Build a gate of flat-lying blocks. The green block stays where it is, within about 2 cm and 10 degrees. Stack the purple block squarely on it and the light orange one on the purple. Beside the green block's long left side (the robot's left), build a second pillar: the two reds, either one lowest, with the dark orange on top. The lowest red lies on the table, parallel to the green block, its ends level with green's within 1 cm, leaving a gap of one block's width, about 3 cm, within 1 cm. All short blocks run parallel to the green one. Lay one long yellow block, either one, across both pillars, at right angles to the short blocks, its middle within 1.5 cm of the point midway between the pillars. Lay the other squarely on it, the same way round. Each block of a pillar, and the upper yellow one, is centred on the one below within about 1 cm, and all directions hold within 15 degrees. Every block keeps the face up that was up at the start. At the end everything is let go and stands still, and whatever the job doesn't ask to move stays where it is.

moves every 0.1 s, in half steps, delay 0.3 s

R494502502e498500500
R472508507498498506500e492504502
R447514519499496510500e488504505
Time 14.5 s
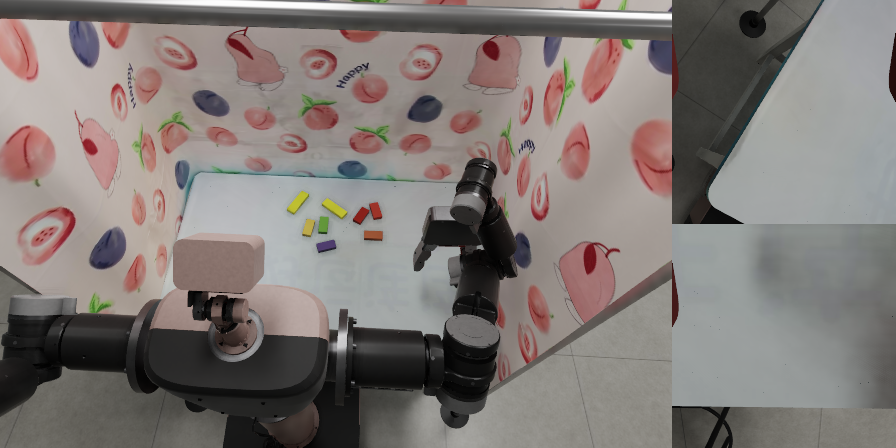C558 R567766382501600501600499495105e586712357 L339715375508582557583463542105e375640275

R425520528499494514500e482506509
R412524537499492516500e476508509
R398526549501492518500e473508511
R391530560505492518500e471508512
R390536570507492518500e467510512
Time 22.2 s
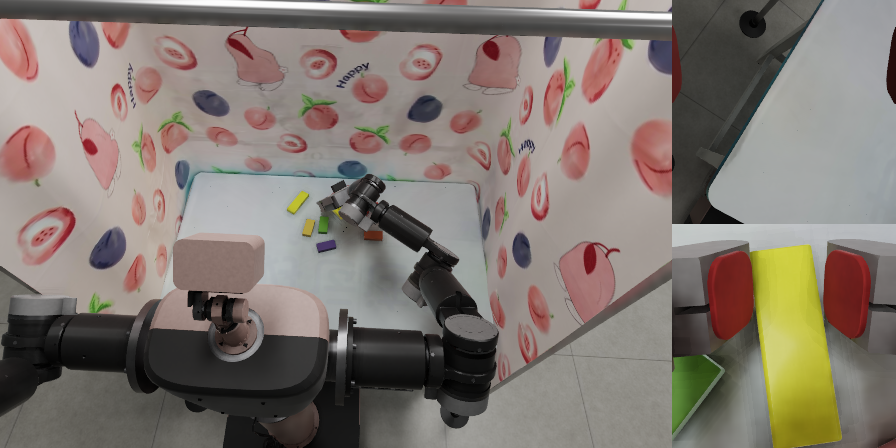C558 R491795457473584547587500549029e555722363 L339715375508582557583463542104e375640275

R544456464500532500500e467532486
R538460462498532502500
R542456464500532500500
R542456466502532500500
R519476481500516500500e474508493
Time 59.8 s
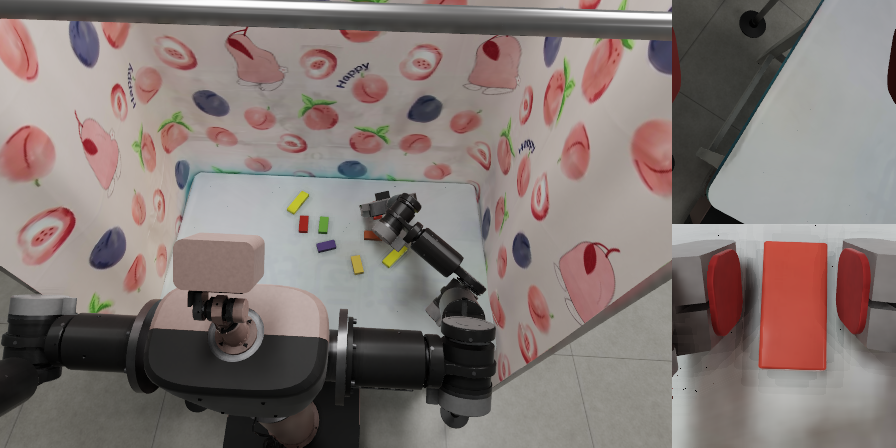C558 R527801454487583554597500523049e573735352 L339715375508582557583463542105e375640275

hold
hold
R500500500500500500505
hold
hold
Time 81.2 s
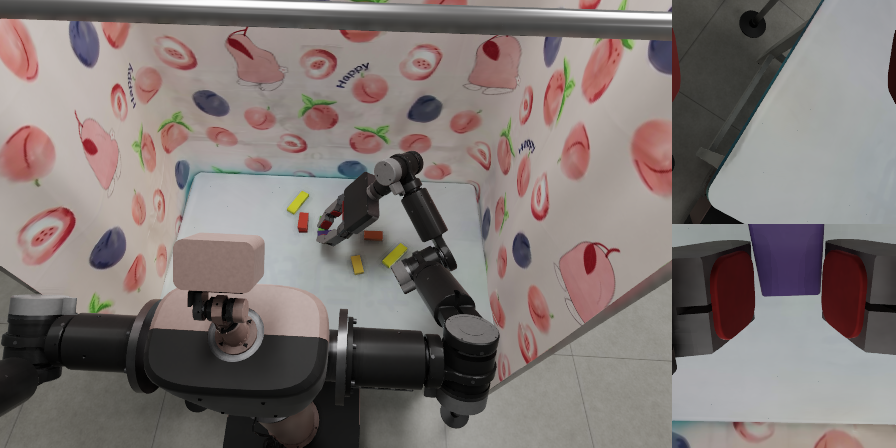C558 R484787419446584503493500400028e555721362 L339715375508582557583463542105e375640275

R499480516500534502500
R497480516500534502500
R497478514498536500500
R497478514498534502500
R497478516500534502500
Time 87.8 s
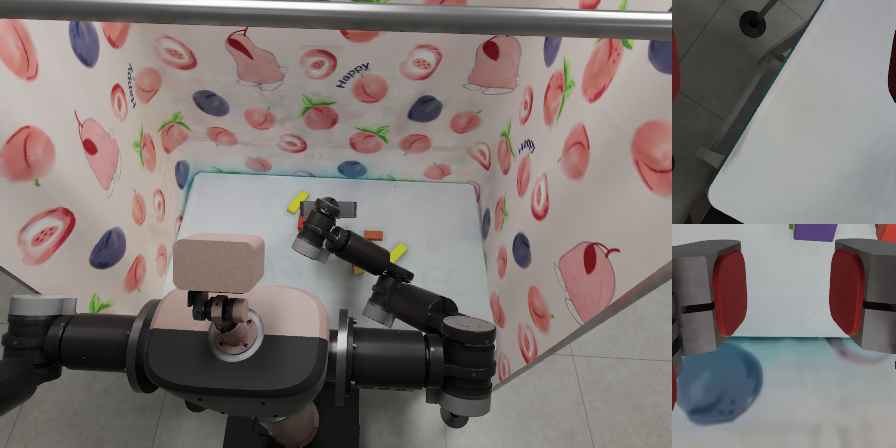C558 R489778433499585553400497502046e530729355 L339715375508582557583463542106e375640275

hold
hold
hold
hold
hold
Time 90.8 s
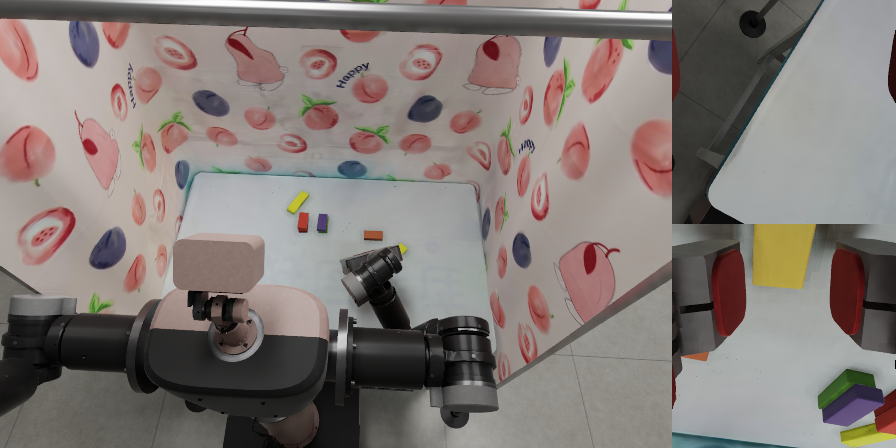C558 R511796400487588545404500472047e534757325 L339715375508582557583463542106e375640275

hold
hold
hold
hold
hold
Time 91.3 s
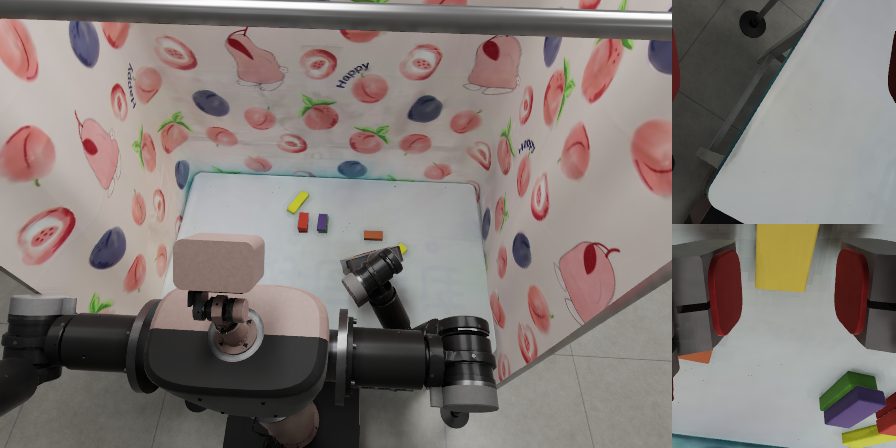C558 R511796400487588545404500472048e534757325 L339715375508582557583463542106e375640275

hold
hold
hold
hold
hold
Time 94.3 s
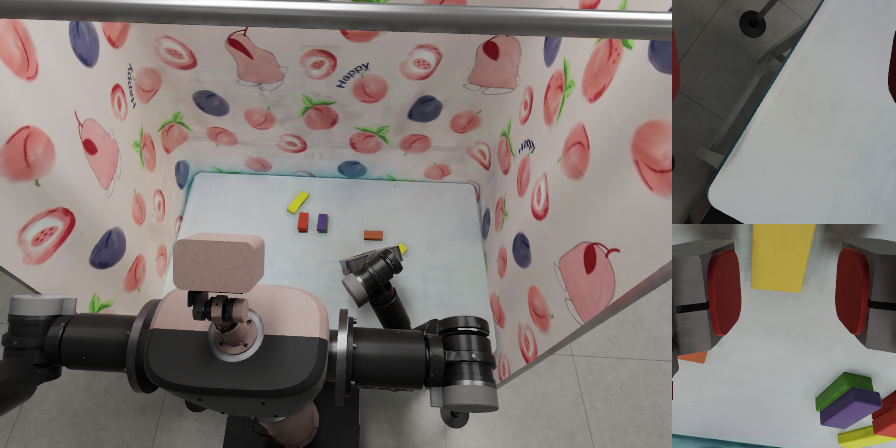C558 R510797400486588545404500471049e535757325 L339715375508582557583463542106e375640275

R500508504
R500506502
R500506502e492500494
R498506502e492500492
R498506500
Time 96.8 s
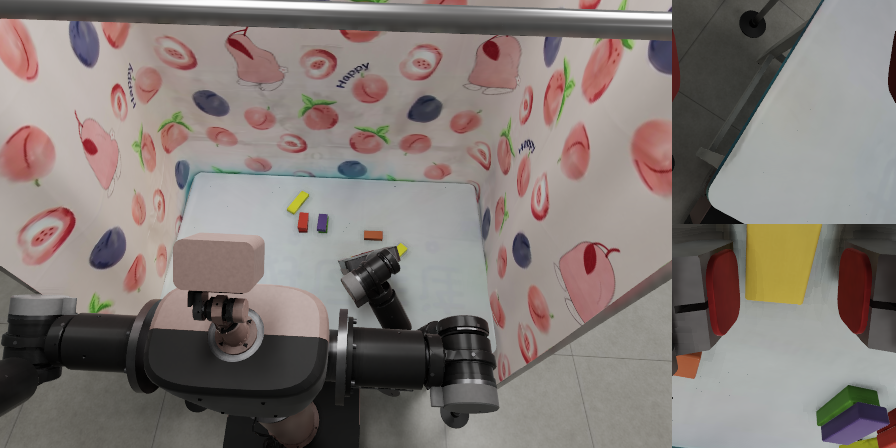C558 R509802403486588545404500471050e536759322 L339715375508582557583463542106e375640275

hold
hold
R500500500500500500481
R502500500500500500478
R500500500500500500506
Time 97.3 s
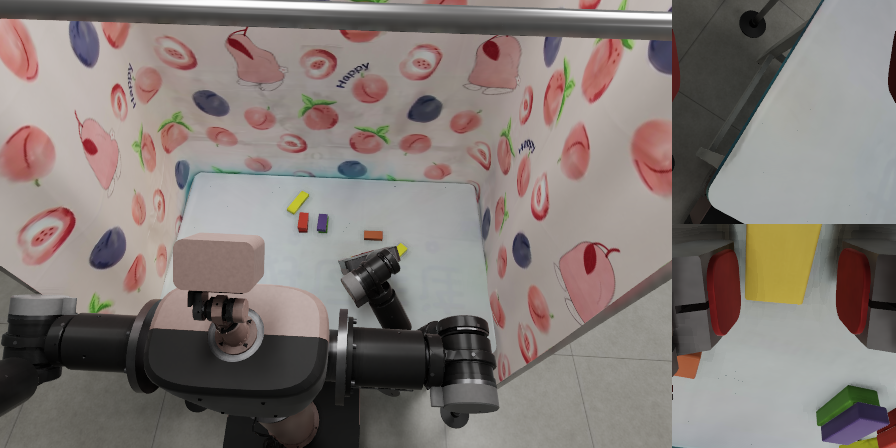C558 R509802403486588545404500471051e536759322 L339715375508582557583463542106e375640275

hold
hold
hold
hold
hold
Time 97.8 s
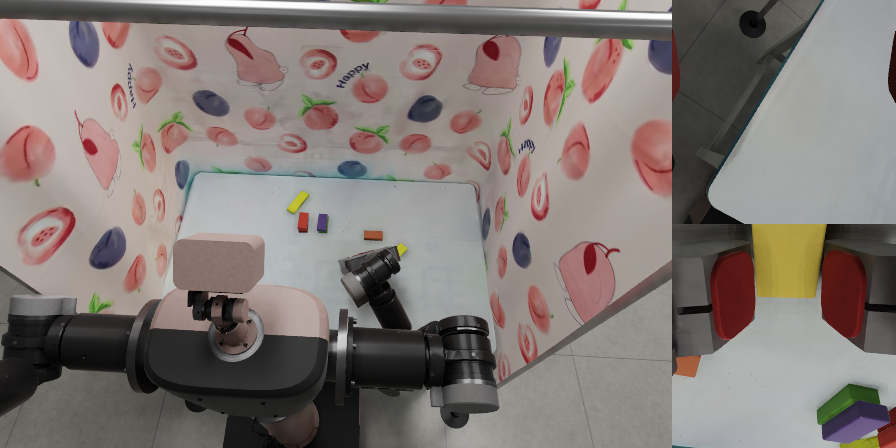C558 R509802403486588545404500471028e535758323 L339715375508582557583463542106e375640275

hold
R500472502
R498442504
R472432538500510500500
R451432567502520500500
R450434575502524500500
R470462542500512500500e495458550 Le500500500
R492488508e528490533 Le500500500
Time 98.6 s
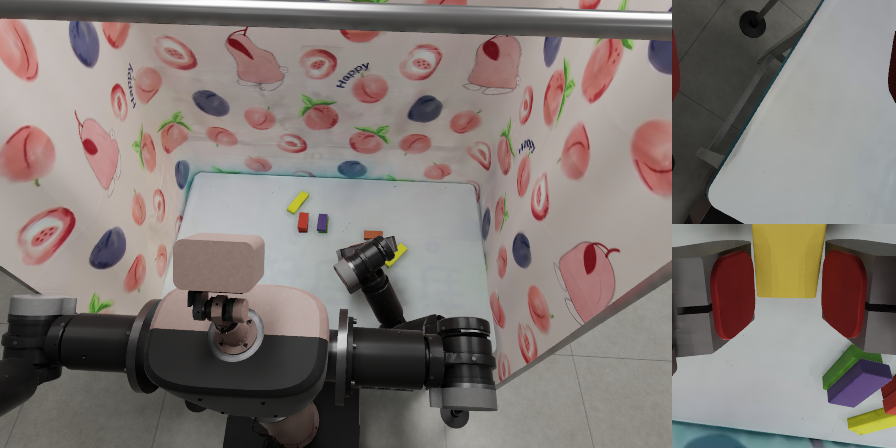C558 R507791407489589545403500476028e529752331 L339715375508582557583463542106e375640275

R484470535502510498500
R480472533500512500500
R492490508
Re508500506
Re508502506
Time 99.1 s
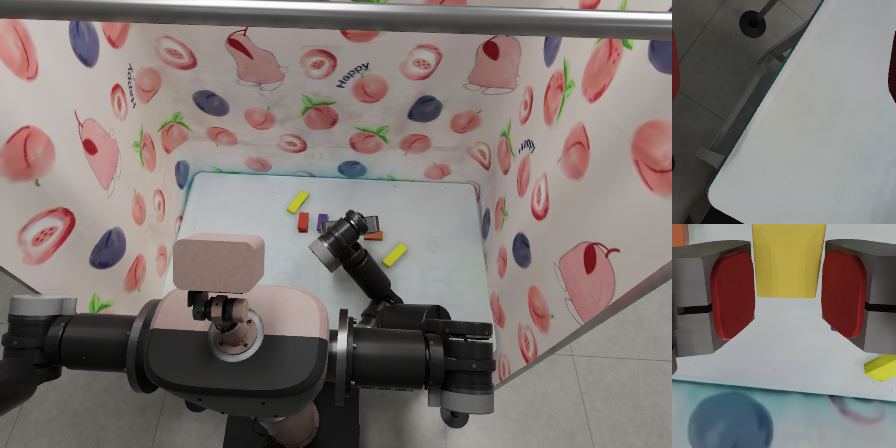C558 R499782418495588547401500488028e525741342 L339715375508582557583463542106e375640275

hold
hold
hold
hold
R494498506e502498504
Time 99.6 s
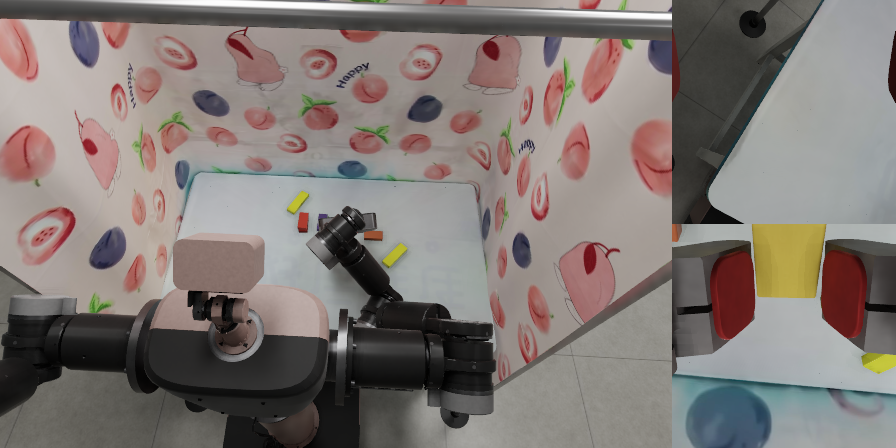C558 R499781419495589546401500490028e524739344 L339715375508582557583463542106e375640275

R477496521504498498500e505490512
R456496536506496498500e507482520
R444500545506498498500e508472530
R442506547e508462534
R448520547500504498500e508456536
R462528546498510500500e508452536
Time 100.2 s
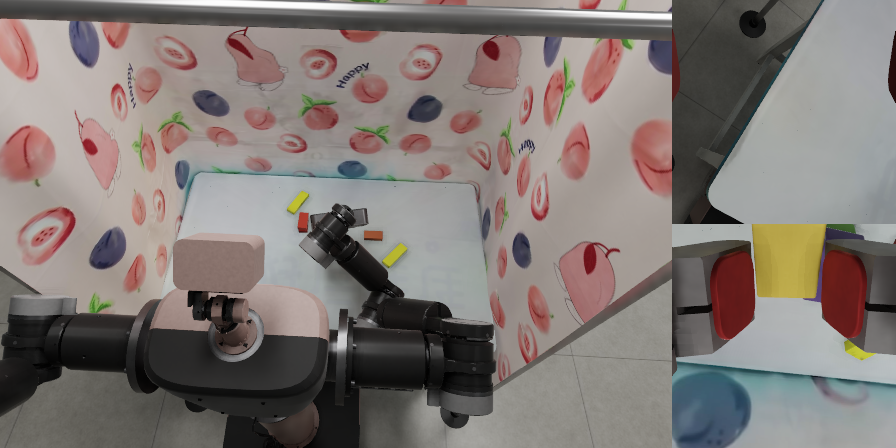C558 R491781424495587548401500488028e525736347 L339715375508582557583463542106e375640275

R478532539498514502500e510454532
R500534538496518500500e510454530
R514532533496518500500e505458524
R517520527498516502500e505470516
R513512515498512502500e503482510
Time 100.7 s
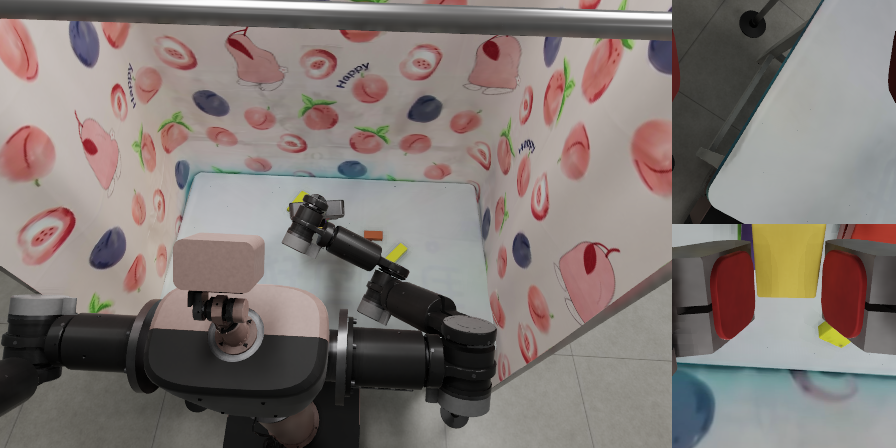C558 R480788436498588548400499497028e527725356 L339715375508582557583463542106e375640275

R506502508e500492504
hold
hold
hold
hold
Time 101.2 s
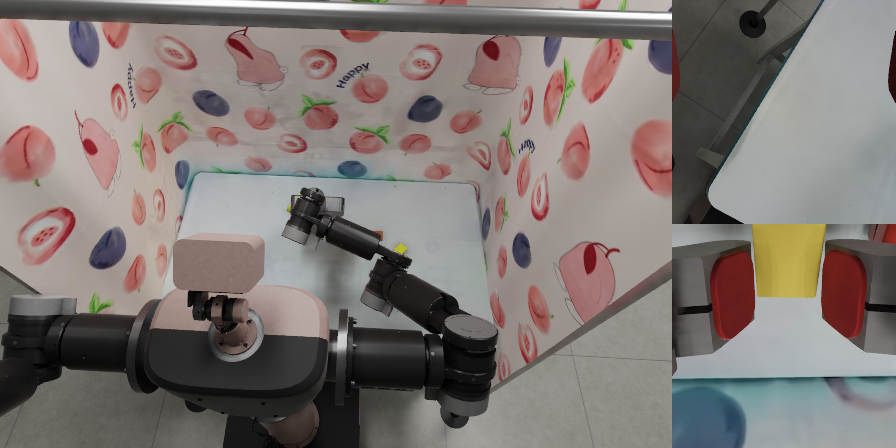C558 R483792441502589546400498508028e528719359 L339715375508582557583463542106e375640275

R500504500
R502506500
R502504500
R500504500
R500504500
R500506500
R500506500e492510492
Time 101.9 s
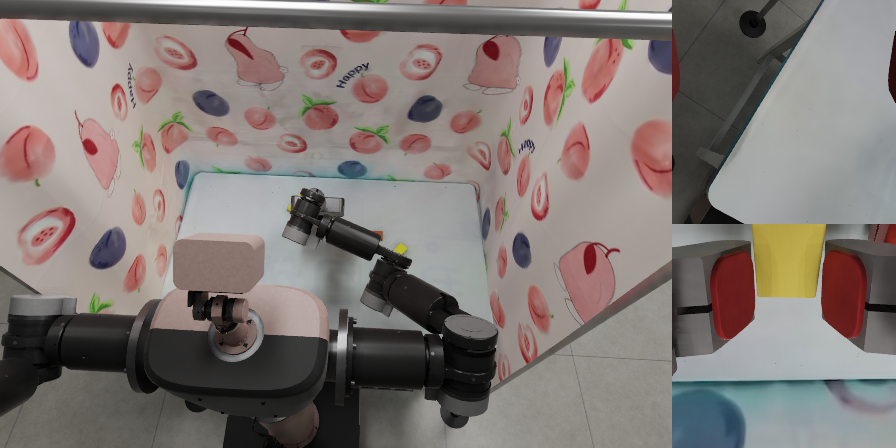C558 R483792441502589546400498508028e528719359 L339715375508582557583463542106e375640275

R500504500e491512490
R498506496
R500506498
R500506500
hold
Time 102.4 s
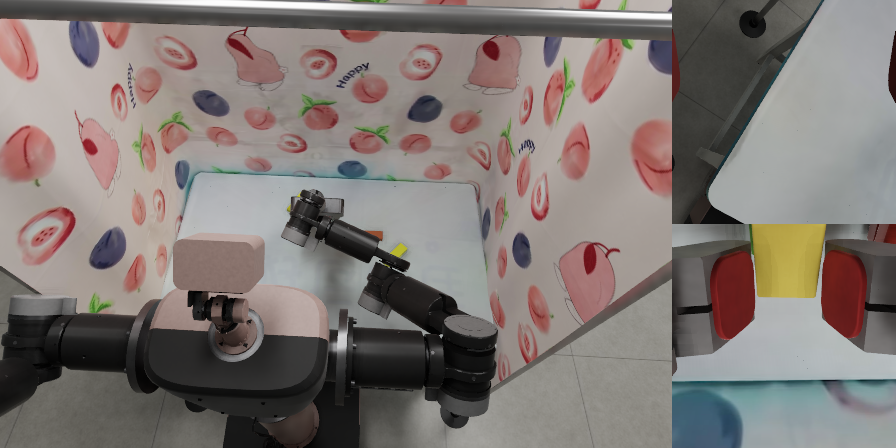C558 R483793441502588547400498507028e527720358 L339715375508582557583463542106e375640275

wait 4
R498498500500500500528
R498496500500500500528
R498494500500500500507
R498490500
R498480500
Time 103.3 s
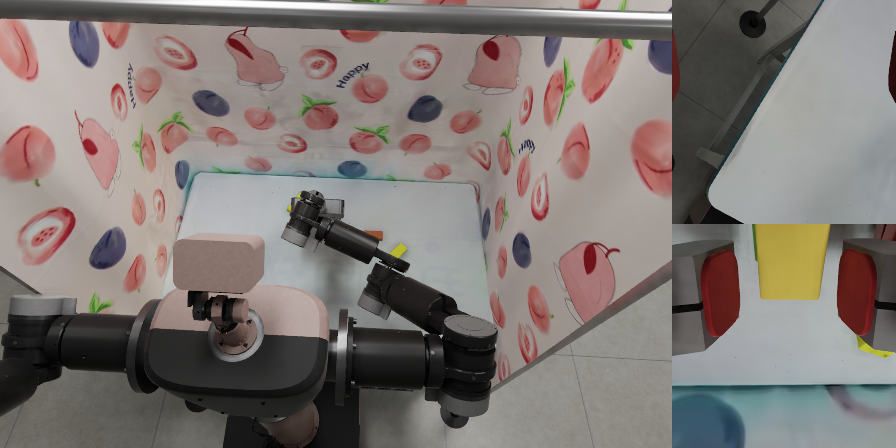C558 R483794441502588547400499508051e527721358 L339715375508582557583463542106e375640275

R498472500
R498482500
R498496500
hold
hold
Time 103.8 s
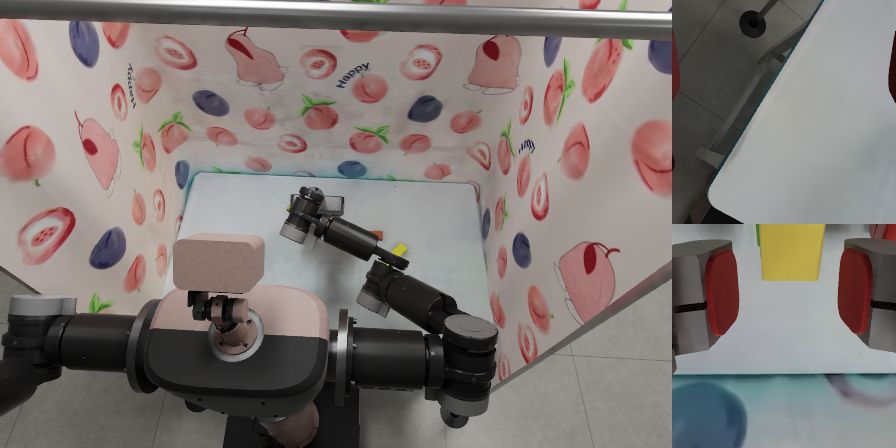C558 R483790441503588547400499508052e526719358 L339715375508582557583463542106e375640275

hold
hold
hold
hold
hold
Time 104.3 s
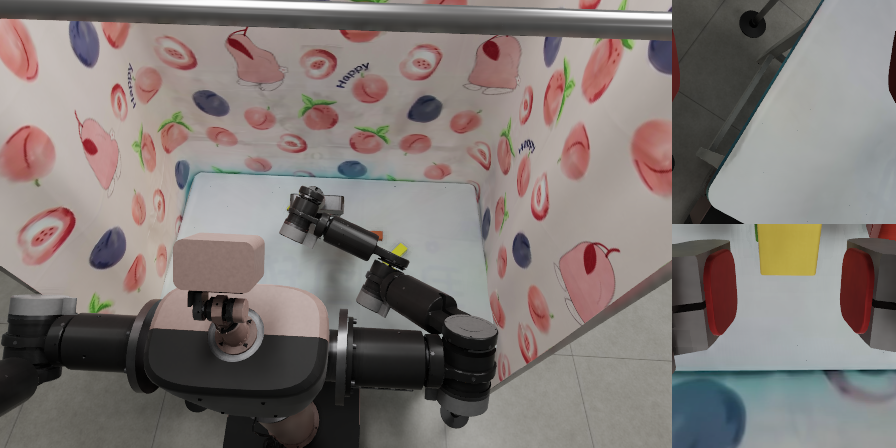C558 R483790441503588547400499508053e526719358 L339715375508582557583463542106e375640275

hold
hold
hold
hold
hold
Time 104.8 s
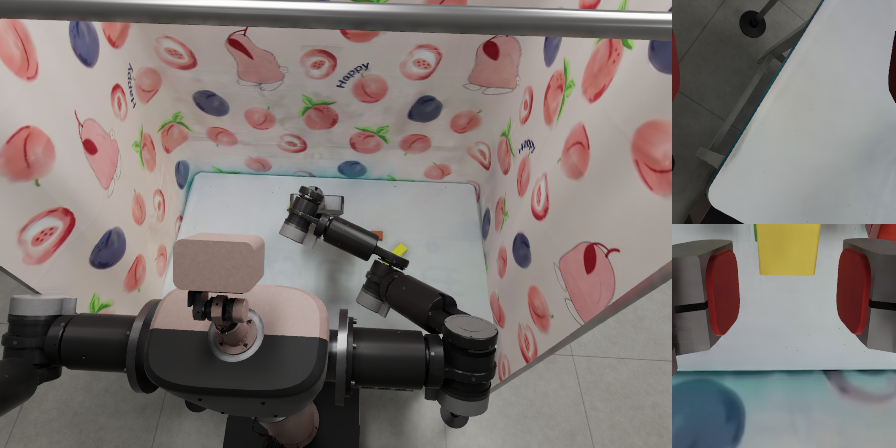C558 R483790441502588547400499508053e526719358 L339715375508582557583463542106e375640275

hold
hold
hold
hold
R502450500500500500536
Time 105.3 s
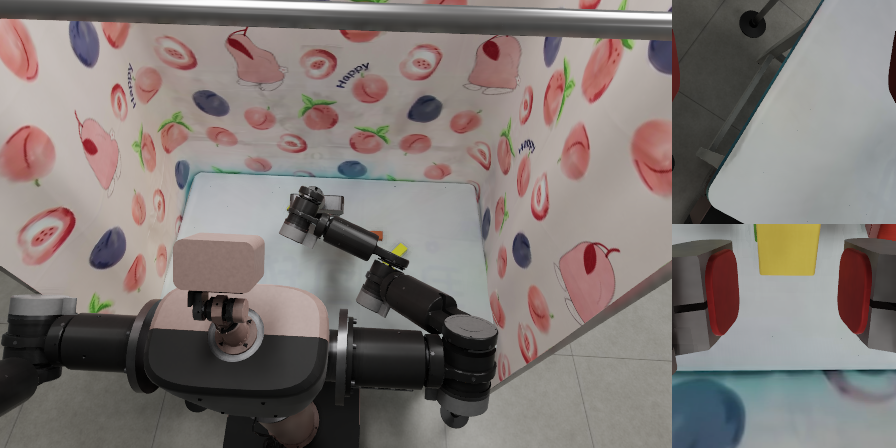C558 R483790441502588547400499508051e526718358 L339715375508582557583463542106e375640275

R502404500500500500536
R534410492512504497510
R569428484522508497500
R545472488512506497500
R510498495
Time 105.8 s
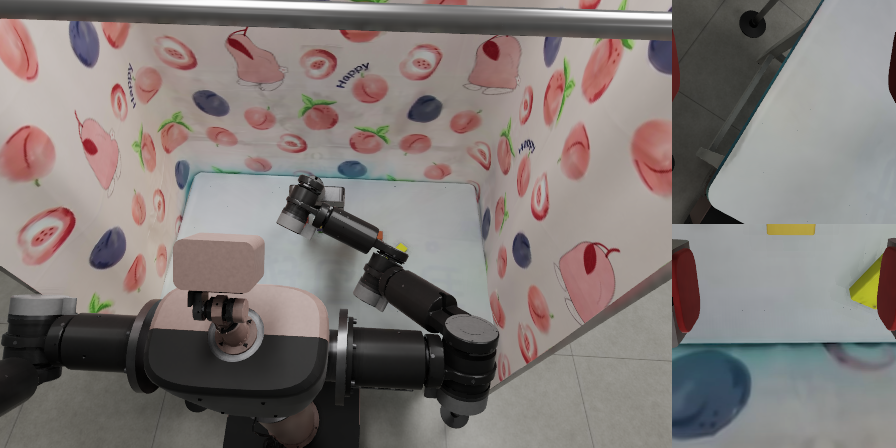C558 R484777441503588548400499508087e525714359 L339715375508582557583463542106e375640275

Re508498504
hold
hold
hold
hold
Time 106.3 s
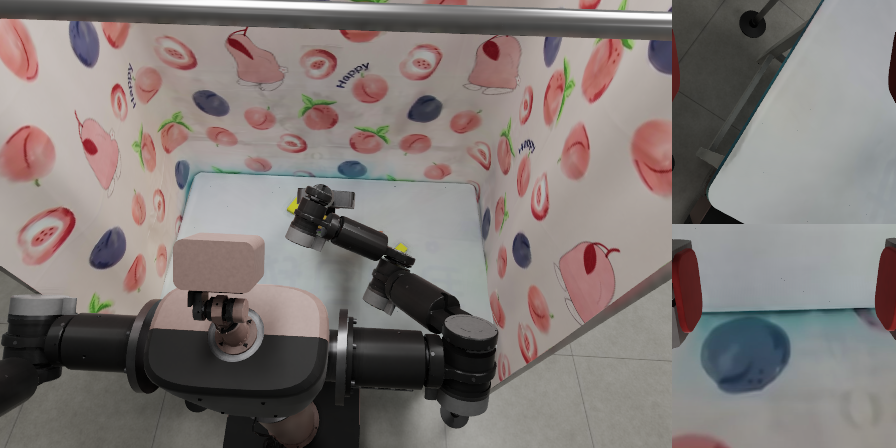C558 R492772438506584554401500512087e530719360 L339715375508582557583463542106e375640275

hold
R504504502e506508498
R514516501502500502500e510528491
R526532501506502502500e515552483
R540546496506506500500e517566473
R553556487506508500500e518576461
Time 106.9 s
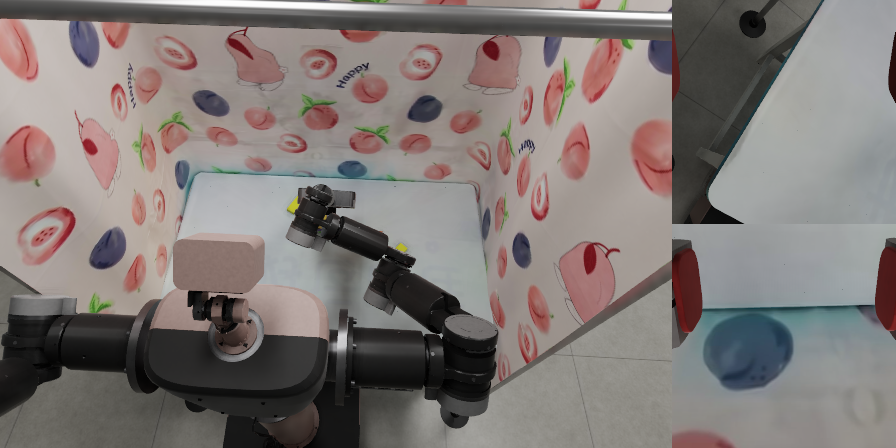C558 R492772439506584555401500512087e530721359 L339715375508582557583463542106e375640275

R563562479506510500500e521584449
R572564468504512498500e523580441
R578560458504514498500e523576435
R576552454502514498500e520566433
R568546454500512498500e519554437
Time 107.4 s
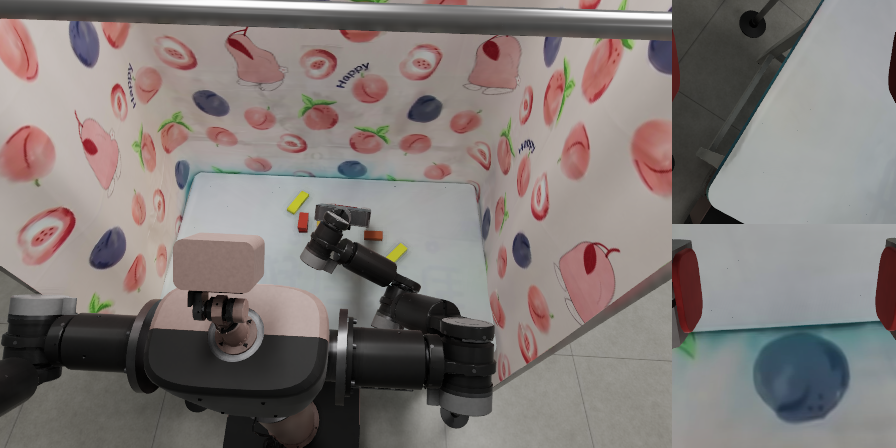C558 R506784436510580560402499519087e535739349 L339715375508582557583463542106e375640275

R554534461502508498500e515538451
R533520474500504500500e512524469
R511508489e503508490
hold
hold
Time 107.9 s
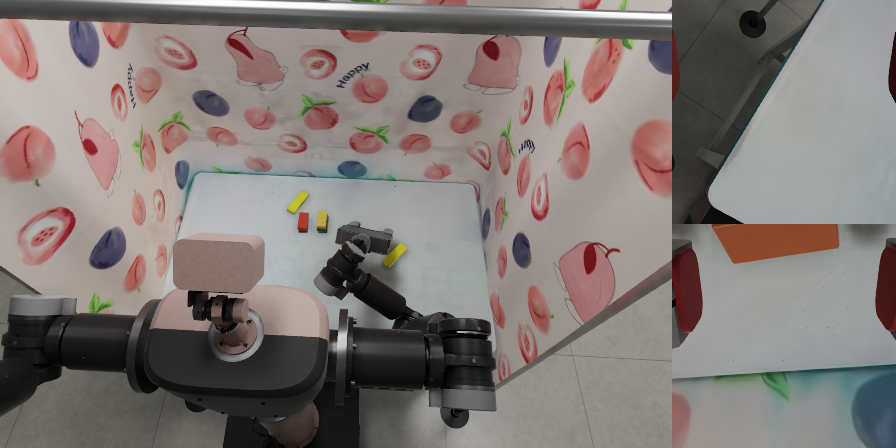C558 R524796426518578560404501529087e540753335 L339715375508582557583463542106e375640275

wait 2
R500504504
R500510508
R502510508
R502508506500502500500e485504487
R502508506e481504483
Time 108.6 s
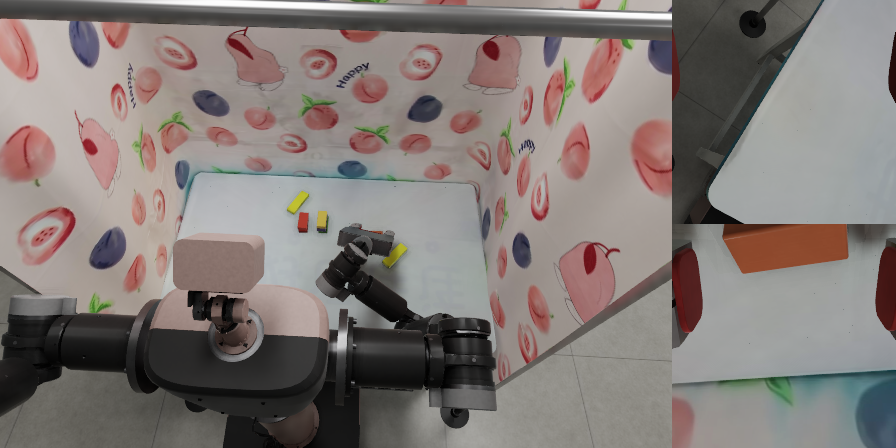C558 R524796426518578560404500528087e540754333 L339715375508582557583463542106e375640275

R500508504
R502506504
R502506504
R500506504
R500504502
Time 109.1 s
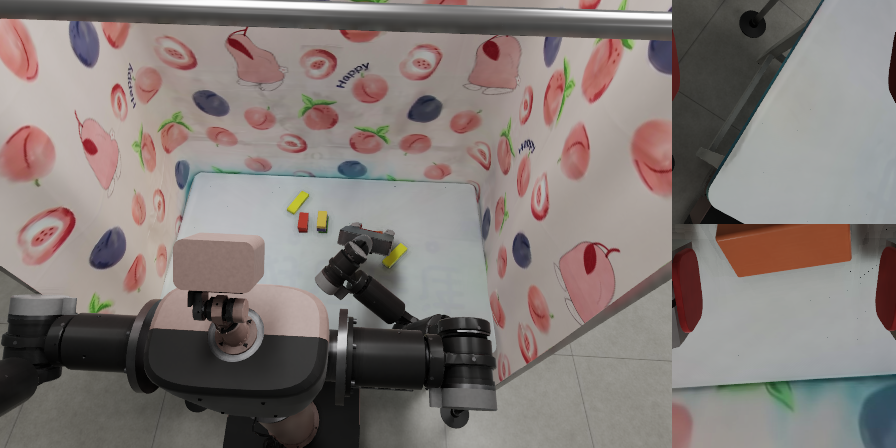C558 R525798428518578560404500529087e539755331 L339715375508582557583463542106e375640275

R502504502e492502492
R502504504e490502493
R500504502
R500504502
R500504502
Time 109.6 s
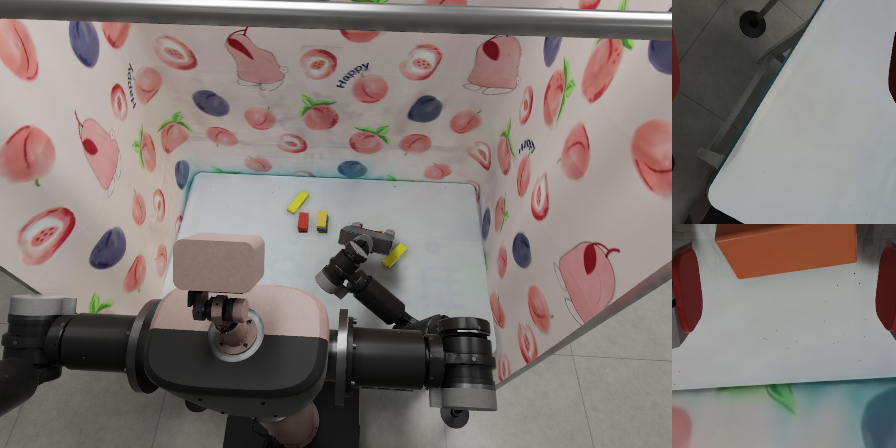C558 R525800428518578560404500529087e539755331 L339715375508582557583463542106e375640275

hold
R500504502
R500504504
hold
R500502502
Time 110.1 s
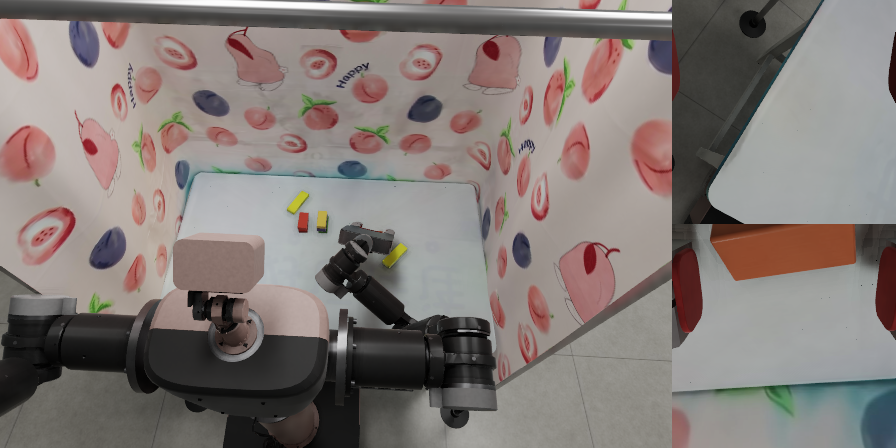C558 R525800429518578560404500529087e538755330 L339715375508582557583463542106e375640275

R502504502
R502504502
R500500500
R500500500
hold
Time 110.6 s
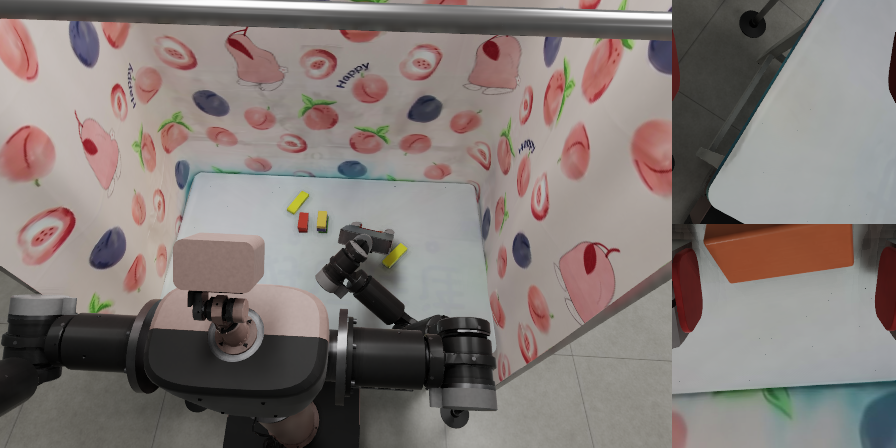C558 R525801430518578560404500529087e538755330 L339715375508582557583463542106e375640275

hold
R500500500500500500471
R500500500500500500471
R500500500500500500505
hold
hold
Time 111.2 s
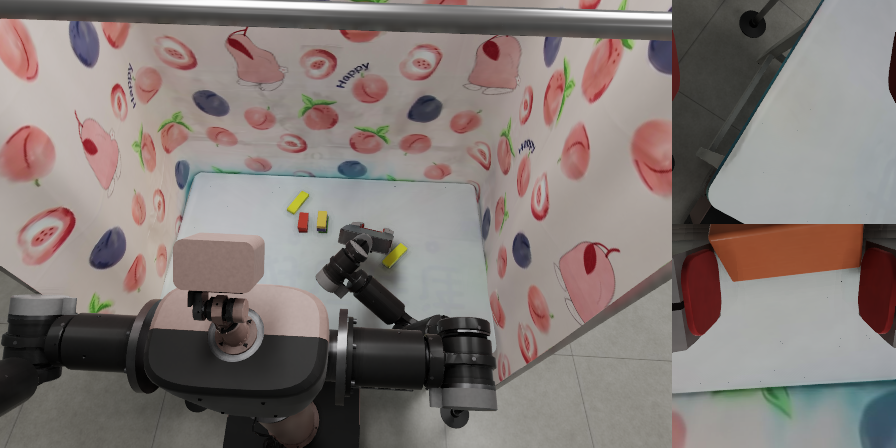C558 R525801430518578560404499529057e539755330 L339715375508582557583463542106e375640275

hold
R500500500500500500505
hold
hold
hold
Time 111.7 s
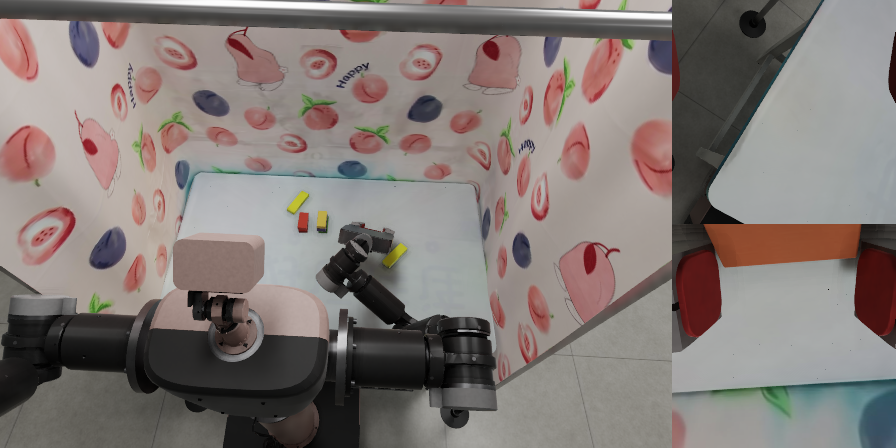C558 R525801430518578560404499529057e538755331 L339715375508582557583463542106e375640275

R498472500
R496444502
R474446507502484500500
R456458510502468500500
R456466508500464500500
R456466508502464500500
R456466508502466500500
R458466508500466500500
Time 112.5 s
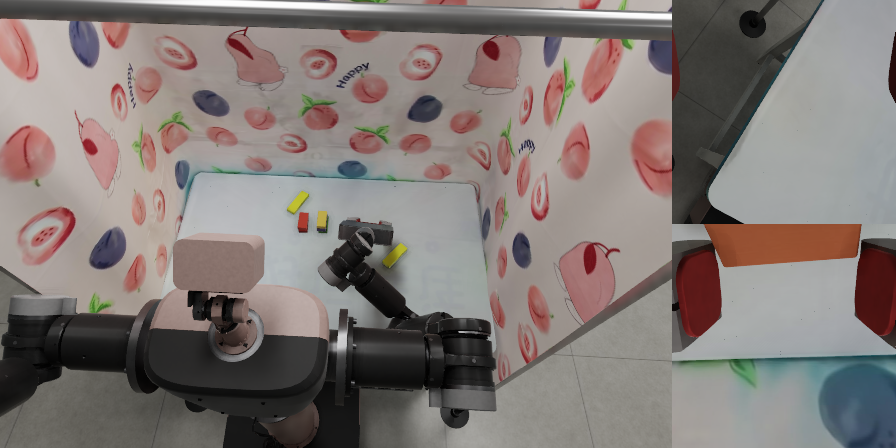C558 R520791431509578562401500514057e538753335 L339715375508582557583463542106e375640275

R456464508502464500500
R456466508502464500500
R458466508500464500500
R458464508502464500500
R458464510502466498500
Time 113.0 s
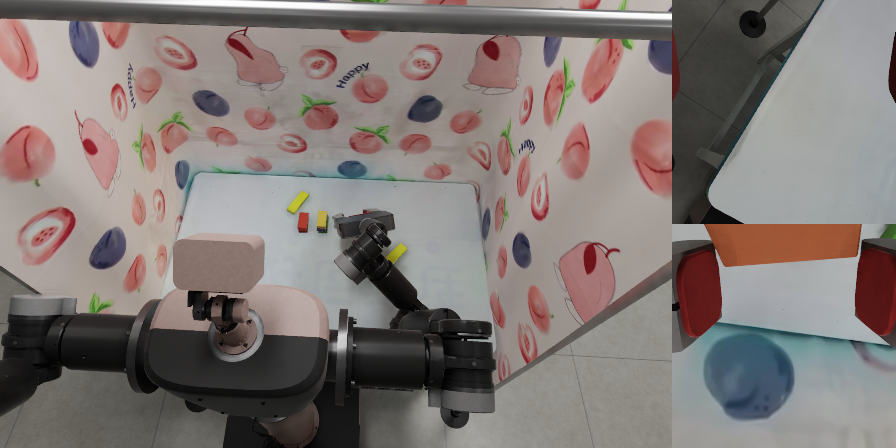C558 R507782432488578561402501479057e543750340 L339715375508582557583463542106e375640275

R458466510502466498500
R458464510502466500500
R458464508500466500500
R478478507500480500500
R496492504
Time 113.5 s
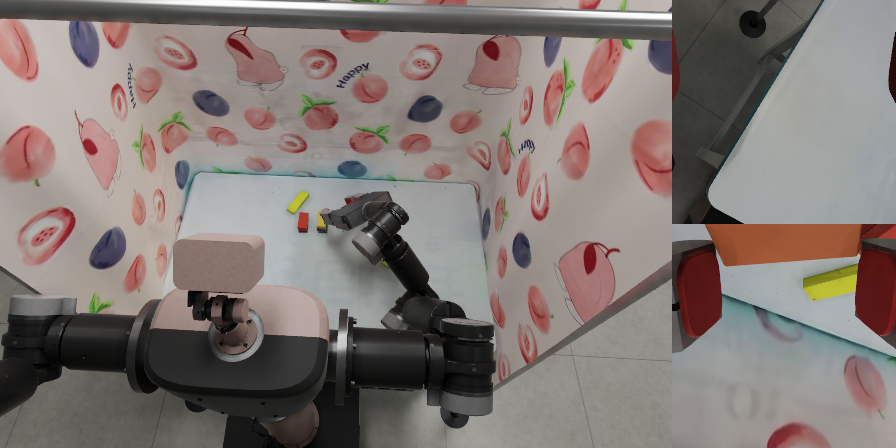C558 R495773434467578554416502446057e547743349 L339715375508582557583463542106e375640275

hold
hold
hold
R498502500e500500500
R488508503500492496500e498496502
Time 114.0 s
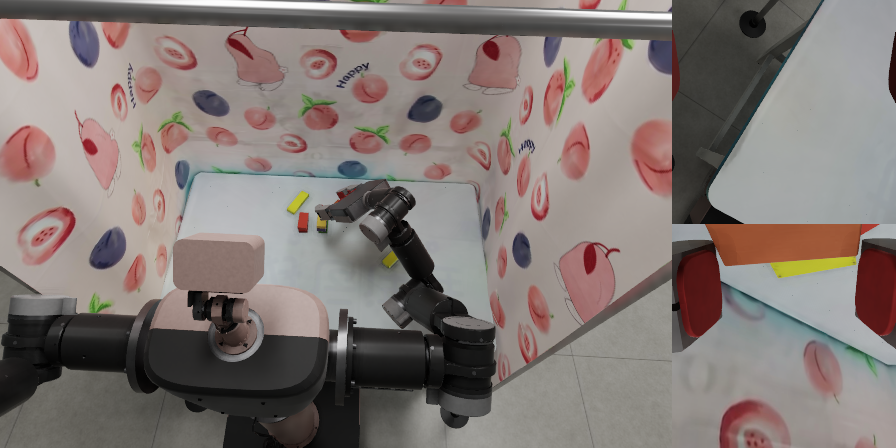C558 R490769435461577550423502437057e549737353 L339715375508582557583463542106e375640275

R474516503500484494500e496488508
R464524504500478492500e499484512
R458530506499472490500e497478516
R454534504497470490500e495474518
R452538503498468494500e495470518
R450538503498468496500e495468518
R454538500498470498500e493464520
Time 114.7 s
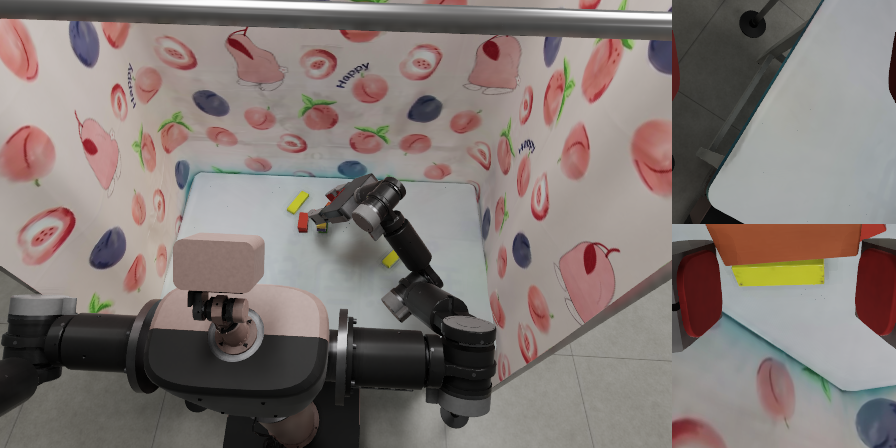C558 R482776436458581541437507422057e548733356 L339715375508582557583463542106e375640275

R456532500498470500500e493464518
R462532500496474502500e493460518
R466526504498480506500e495464514
R472520507500484506500e495468512
R478516507500488506500e495468510
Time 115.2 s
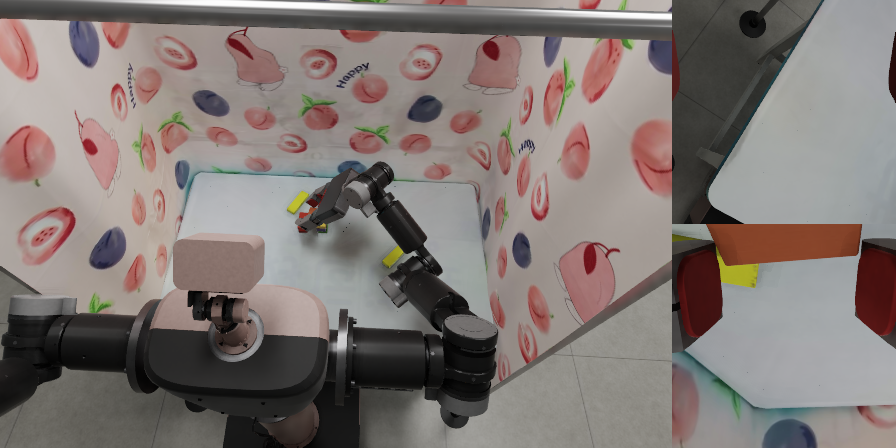C558 R469786436449582525464506407057e547725361 L339715375508582557583463542106e375640275

R484512509502490506500e496472508
R491510511502494504500e496476506
R492506508500496504500e494480506
R496502504e496488502
Re502500500
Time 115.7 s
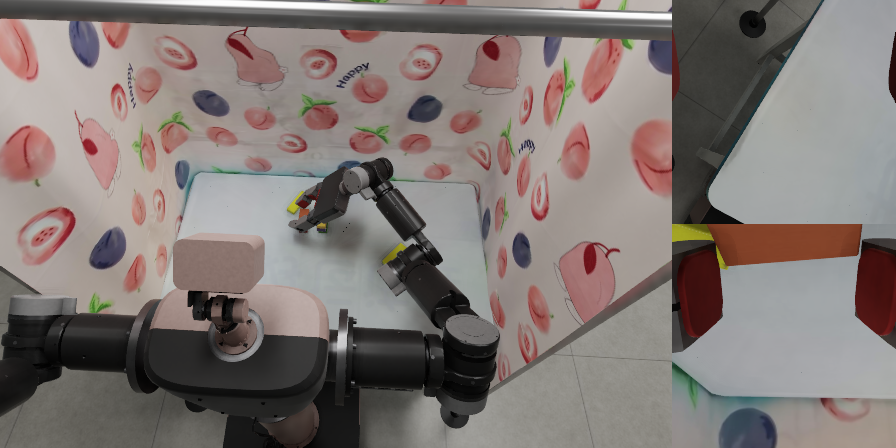C558 R463790438442579519476506403057e545717364 L339715375508582557583463542106e375640275

hold
hold
hold
hold
R502504500
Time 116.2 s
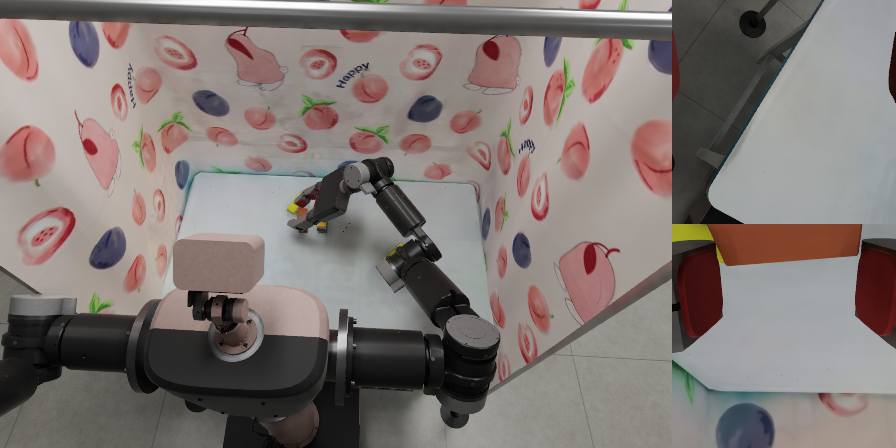C558 R462791439440578518478505403057e544713364 L339715375508582557583463542106e375640275

R500506500
R500504500
R498502500
R500504500
R500504500
R500506500
R500506500
hold
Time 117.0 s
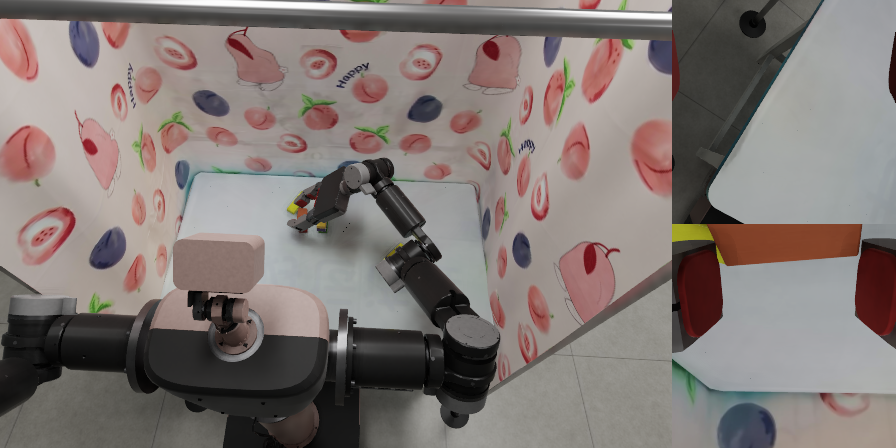C558 R462791439440578518477505403057e544714364 L339715375508582557583463542106e375640275

Re510502501
Re510504501
hold
hold
hold
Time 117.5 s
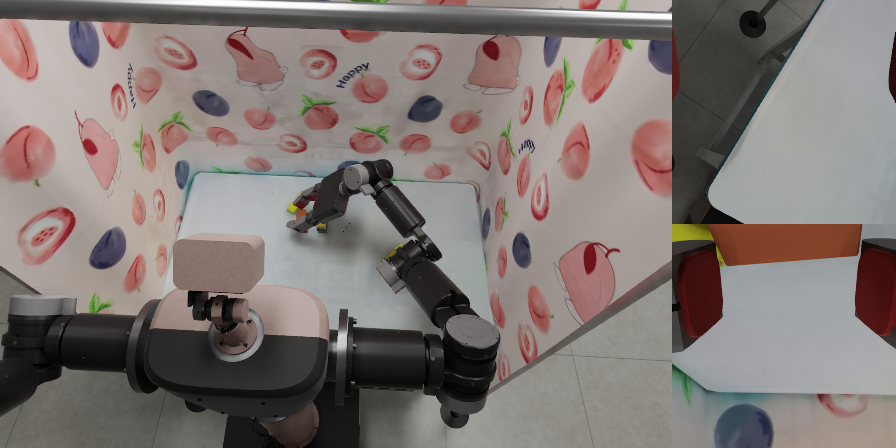C558 R461792439440578518478505403057e545714364 L339715375508582557583463542106e375640275

hold
hold
hold
hold
R502498502500500500540
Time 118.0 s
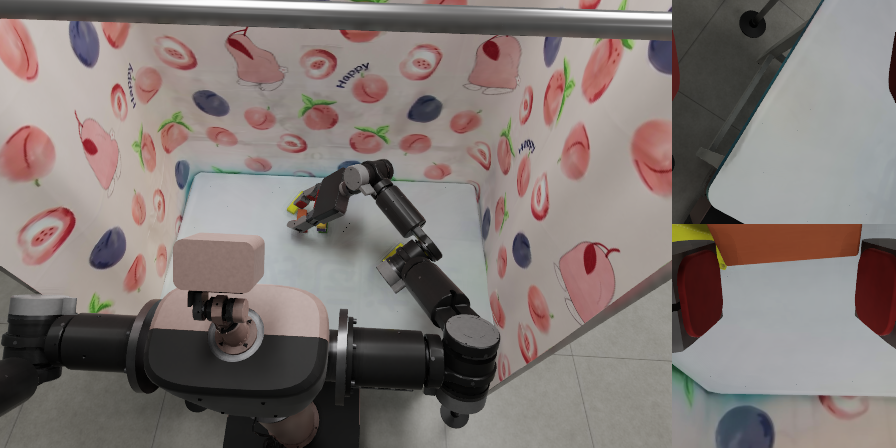C558 R462792439440578518477505403057e545713364 L339715375508582557583463542106e375640275

R504496504500500500540
R502494502500500500525
R502492502500500500513
R500474502500500500505
R500456502
